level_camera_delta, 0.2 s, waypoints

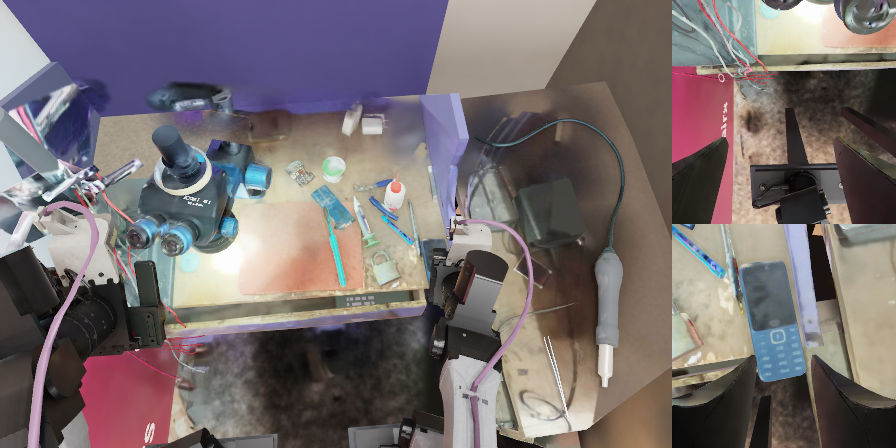R 197 798 255, 11 63 77, 99 -6 -9, 40. L -275 589 139, -4 79 61, 100 0 6, 79. Camera 884, -1 91 41, 100 1 0

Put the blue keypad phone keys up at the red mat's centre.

R489517483496484506500 L500500500500500500501
